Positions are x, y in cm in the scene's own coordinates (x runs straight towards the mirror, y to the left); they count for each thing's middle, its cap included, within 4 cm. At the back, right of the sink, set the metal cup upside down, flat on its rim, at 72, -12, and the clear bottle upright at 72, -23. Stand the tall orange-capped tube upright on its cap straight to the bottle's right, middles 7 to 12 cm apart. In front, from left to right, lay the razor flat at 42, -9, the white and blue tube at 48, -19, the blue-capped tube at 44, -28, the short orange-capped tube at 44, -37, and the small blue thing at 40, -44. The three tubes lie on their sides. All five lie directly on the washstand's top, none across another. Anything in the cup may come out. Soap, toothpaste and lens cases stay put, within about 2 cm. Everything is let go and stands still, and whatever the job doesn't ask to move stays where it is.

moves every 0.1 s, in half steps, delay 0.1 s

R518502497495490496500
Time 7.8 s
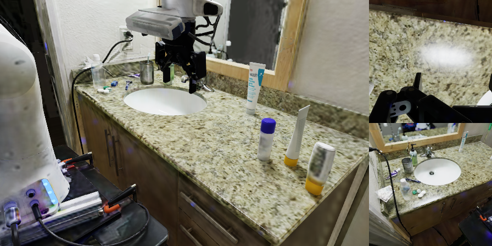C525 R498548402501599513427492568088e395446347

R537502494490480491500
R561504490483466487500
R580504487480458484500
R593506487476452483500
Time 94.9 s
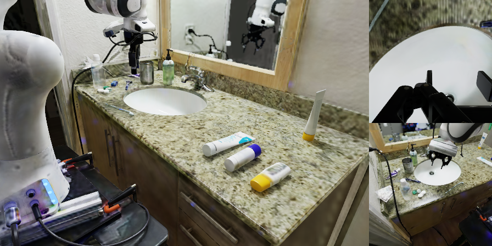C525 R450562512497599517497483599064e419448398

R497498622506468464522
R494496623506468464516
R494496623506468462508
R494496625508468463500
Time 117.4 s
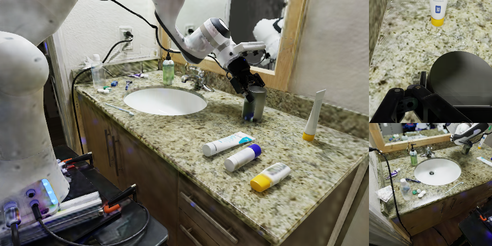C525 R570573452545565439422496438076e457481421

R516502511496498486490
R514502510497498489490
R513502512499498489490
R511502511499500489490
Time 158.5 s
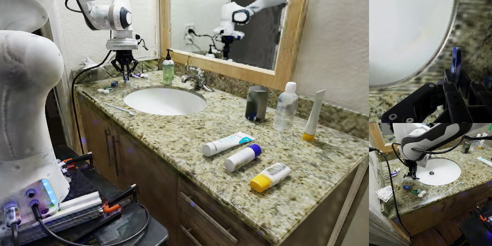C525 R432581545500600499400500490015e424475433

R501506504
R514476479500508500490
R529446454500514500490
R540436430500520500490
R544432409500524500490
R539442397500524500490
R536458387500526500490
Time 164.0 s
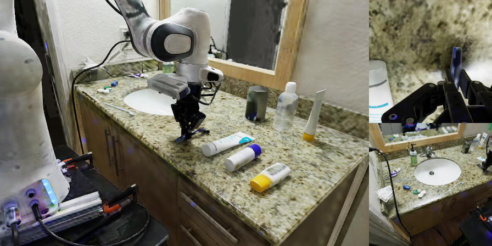C525 R504590415499600497436501577015e430444378

R501508496505504497490
R502508494505504497490
R502508494505504497490
R502508494505504497490
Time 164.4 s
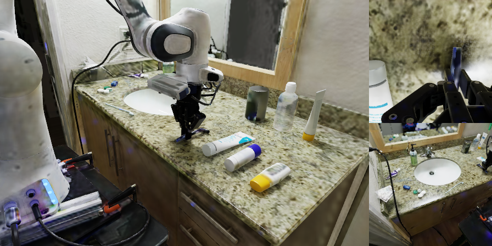C525 R504590415498600497436501577015e430444378

R502508494505504497490
R502508494505504497490
R502508494505504497490
R500506494505504497490
R497504495
R497504495
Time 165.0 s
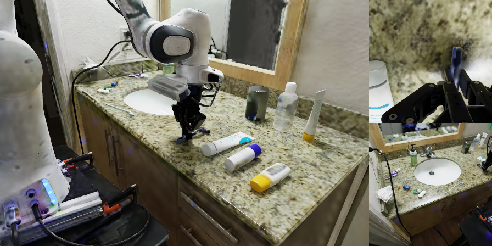C525 R505590415499600499437500578015e430444378

R497504495
R497504495
R497504495
R497504495
R497504497
R497504497
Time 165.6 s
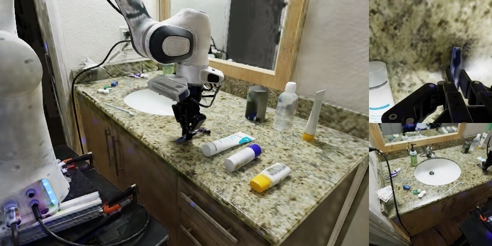C525 R505590415499600500437500578015e430444378

R497504497
R497504497500500500518
R497502497500500500518
R494468498500500500518
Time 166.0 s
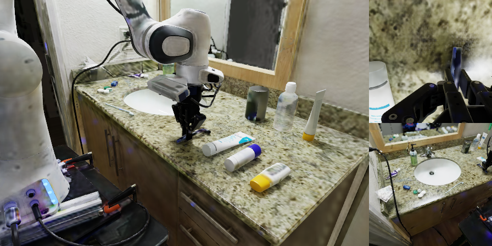C525 R504590415499600500437500578023e430444378

R496434501500500500510
R483410524500494500500
R470394541500490500500
R455410564498488499500
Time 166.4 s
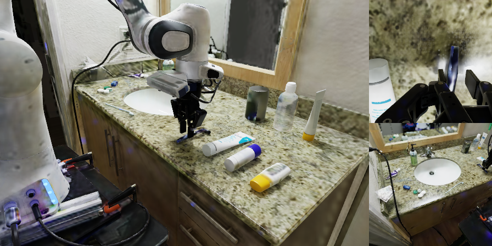C525 R504584416499600501435499576033e426443375

R442434579498488499500
R439456583496488499500
R437474582494488500500
R438480580494488500500
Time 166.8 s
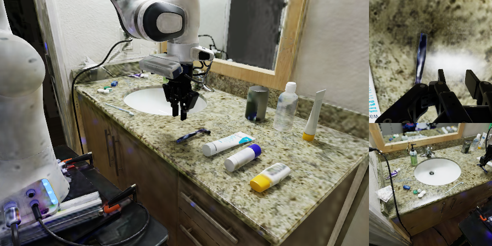C525 R496577429500600502429499571033e421442372

R440482579494490500500
R442482579496490501500
R444484582496490501500
R445484584496490501500
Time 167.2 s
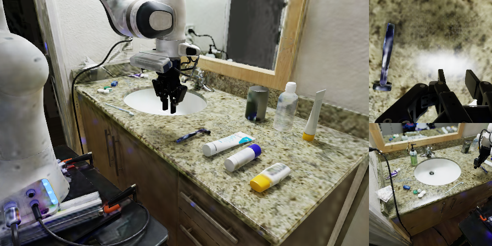C525 R488577440501600502424500565033e420442374

R444488588495492503500
R444490590495492503500
R446492589495492503500
R445494591495490503500
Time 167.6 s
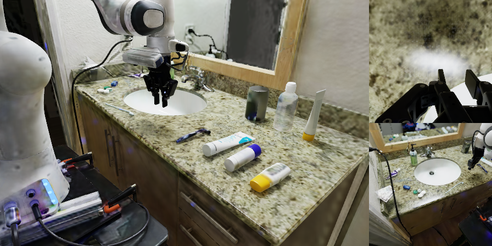C525 R480576452501600502420500559033e419442377

R445494591495490503500
R445494591495490503500
R443494592495492503506
R443494592493492502506
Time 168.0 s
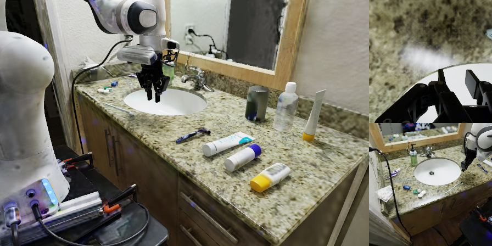C525 R473577464501600502415500553035e420443383

R443494592493492502500
R443494592493490502500
R443494592495490503500
R443494592495490503500
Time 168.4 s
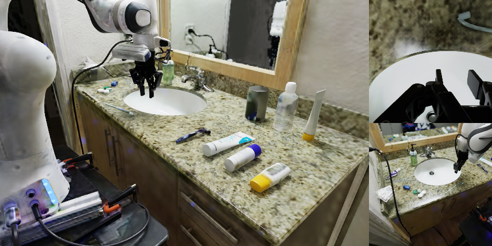C525 R465577476501600502412500547039e421445389

R441494591493490502507
R441494593493492502507
R441494591494492500505
R441494591494490500500
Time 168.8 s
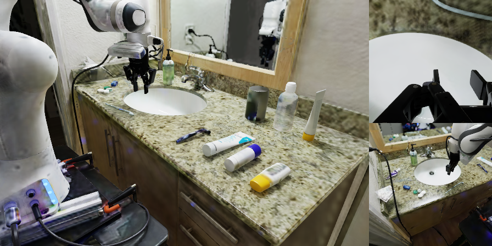C525 R458577487500600502409499541045e422447395

R443494592494490500500
R444494590494490500500
R445496591494490498506
R445496591492490498506
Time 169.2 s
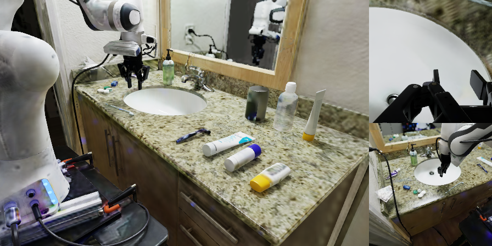C525 R450577499499600503406498535046e423450402

R446496589492490498505
R445496591492490498500
R447496593493490496500
R447496591493490496500
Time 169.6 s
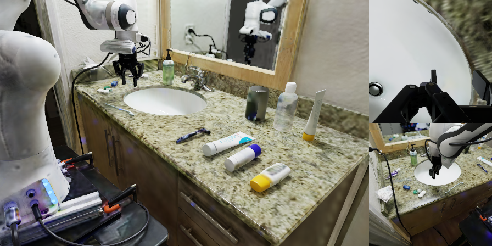C525 R441578513498600502404498527052e423454411

R447496593493490496500
R445496593495490496500
R447496591495490496500
R445496591495490496500
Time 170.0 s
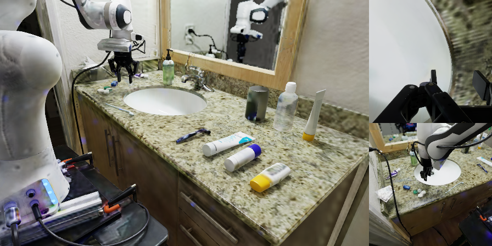C525 R433578525498600502402498520052e422460419

R445498593493490496500
R445498593493490496500
R447500593495490495500
R450502588495490495500
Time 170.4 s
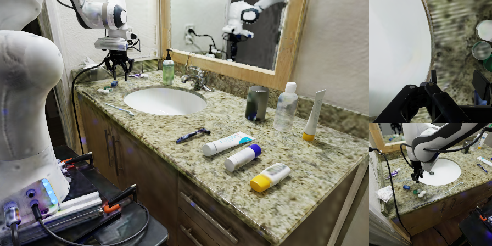C525 R425579537498600502401498513052e421467427

R457502577495492495500
R463500566495492496500
R474496549495496496500
R480498540495496496500
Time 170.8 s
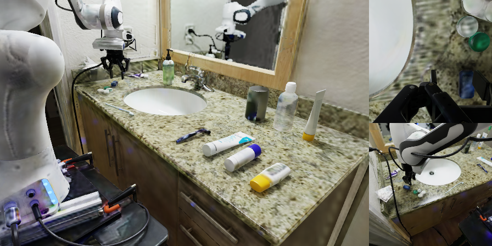C525 R420581546498600502400498509052e420474433

R483498532495496496500
R484498529495496496500
R482498526495496495500
R483498522495496495500
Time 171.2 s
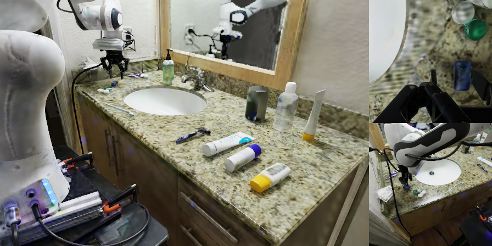C525 R418582550498600501400498507052e419479437

R484496520495496495500
R484496518495496496500
R485496517495496496500
R488494513495498496500
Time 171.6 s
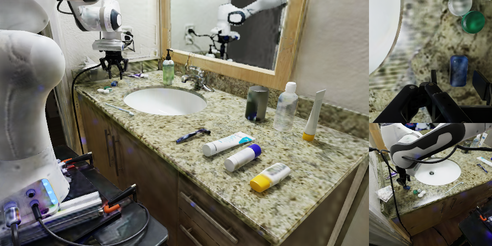C525 R416583553498600501400498505052e418482439

R492492508497498495500
R493490504
R494488500497498495500
R494486500
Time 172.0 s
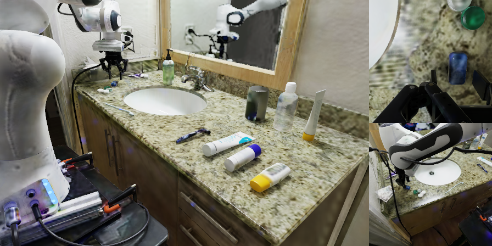C525 R416584554498600501400498504052e418484440

R494486500
R494486500
R494488500
R494490498
R494494498
R498496499
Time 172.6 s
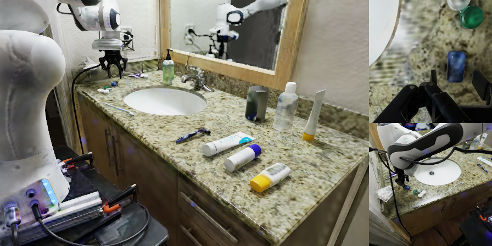C525 R415583554499600501400499503052e418484440

hold
hold
hold
hold
hold
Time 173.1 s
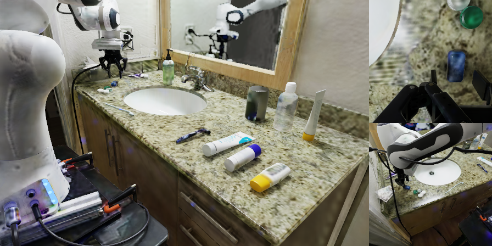C525 R415582554500600500400500503052e418484440

hold
hold
hold
hold
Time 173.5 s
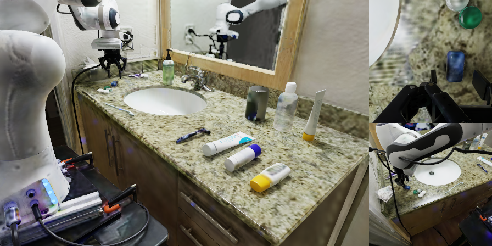C525 R415582554500600500400500504052e417485440

hold
hold
R492514498500504500500
R484528498498508499500
R486544498500508500500
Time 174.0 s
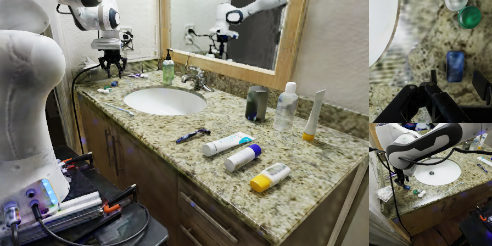C525 R414583554500600499400500506052e417485441

R490554499
R497548503
R502538507
R504524507
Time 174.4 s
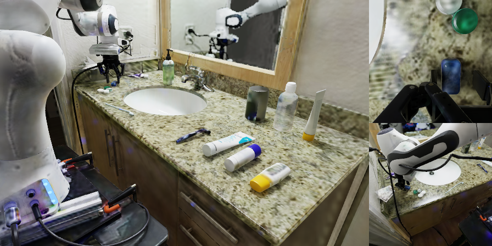C525 R412590553500600498400500508052e417488442

R504514507
R506506508
R506502508
R506504508504500499460
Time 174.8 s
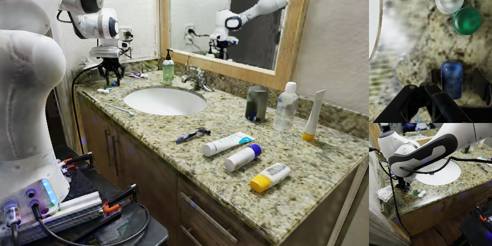C525 R412592553500600498400500508052e417489442

R506506508504500499460
R506506508504500499460
R506504508504500499461
R505506505504500499470
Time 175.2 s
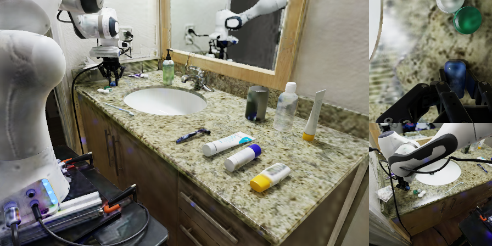C525 R413591553500600498400500508026e417489442

R505508505504500501474
R505486505504500501474
R505464505504500501474
R503446505
R502432499
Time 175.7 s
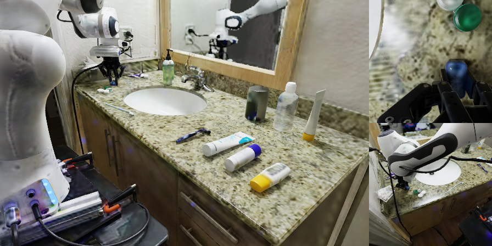C525 R413589555500600499400500508026e417488442

R502444494
R501462490
R499480489
R497492489
